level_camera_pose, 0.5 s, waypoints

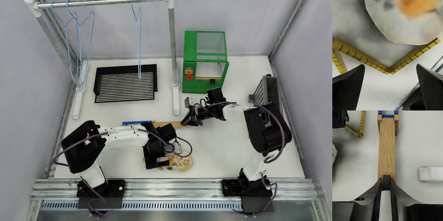R 46 909 462, -93 37 -4, -3 2 100, 12. L -114 957 306, 4 100 -1, 17 -1 -99, 87. Camera 980, -4 87 50, 100 4 0
R511727366407537496497502600012 L472739327504600499517499401087

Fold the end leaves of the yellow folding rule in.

R511727366407537496497501600000 L470741326502600499517499401000
